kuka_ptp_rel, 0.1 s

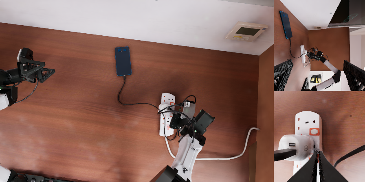R joints -31 111 66 -25 -30 -23, 389 -389 40, 52 28 -81, 4 -95 -30, 0. L joints 9 119 66 62 78 -93, 473 169 211, 37 -93 3, -9 0 100, 88. Camera 235 -231 963, 25 4 -97, 14 -99 0

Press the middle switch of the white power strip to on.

R: PTP_REL {A1 -1.55, A2 -2.21, A3 0.44, A4 -3.13, A5 -0.21, A6 -1.80}
R: GRIP(15.0)
